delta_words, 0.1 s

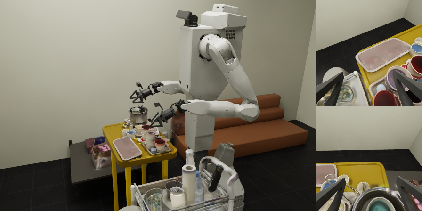R -194 711 2075, -88 36 -30, -33 0 94, 89. L -37 716 1640, -85 53 -2, 5 13 99, 89. Camera 937, 0 34 94, 100 0 0

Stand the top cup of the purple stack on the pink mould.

R right 0 open 1 L left 2 down 6 away 28 tipnear 5 cw 17 tipright 10
